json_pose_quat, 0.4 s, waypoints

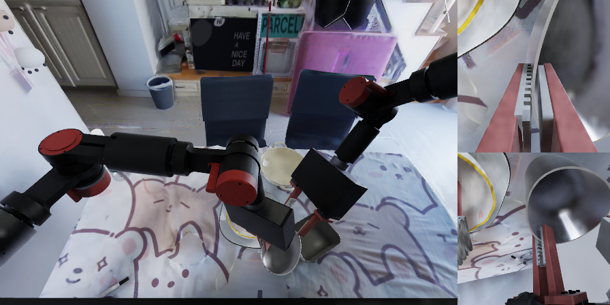R 334 -158 176, -39 47 -79, -92 -27 29, 70. L 288 -87 137, -17 -23 -96, -58 -77 28, 3. Base. Head 0 49. Camera 108 0 671, 66 0 -75, 0 -100 0
{"right": {"position": [0.334, -0.158, 0.176], "rotation": [0.062, -0.732, 0.601, 0.316], "gripper": 0.070}, "left": {"position": [0.288, -0.087, 0.137], "rotation": [0.135, 0.939, -0.313, -0.043], "gripper": 0.003}, "base": [0.000, 0.000, 0.000], "head": [0.000, 0.849]}

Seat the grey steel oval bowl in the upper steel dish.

{"right": {"position": [0.334, -0.156, 0.173], "rotation": [0.067, -0.735, 0.597, 0.315], "gripper": 0.063}, "left": {"gripper": 0.000}, "base": [0.000, 0.000, 0.001]}
